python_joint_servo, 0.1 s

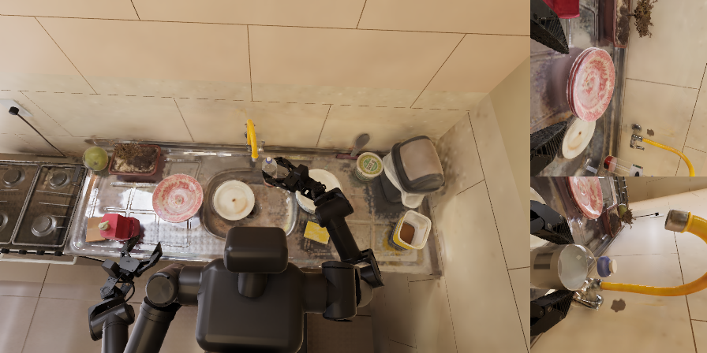R joints -8 -28 17 -121 -24 35 29, 492 -15 209, 54 80 -25, 83 -56 0, 60. L joints 70 17 38 -112 47 -18 -46, 194 434 127, 92 -30 -26, -26 -95 16, 94. Camera -27 -31 1337, 38 2 -92, 5 -100 0
right.servo_j([-0.141, -0.497, 0.301, -2.110, -0.410, 0.604, 0.508])
right.gripper.move(0.060)
left.servo_j([1.214, 0.305, 0.660, -1.946, 0.821, -0.307, -0.798])
left.gripper.move(0.094)

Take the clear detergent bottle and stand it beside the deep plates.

right.servo_j([-0.097, -0.499, 0.371, -2.185, -0.384, 0.600, 0.500])
right.gripper.move(0.020)
left.servo_j([1.193, 0.344, 0.597, -2.011, 0.747, -0.300, -0.803])
left.gripper.move(0.095)
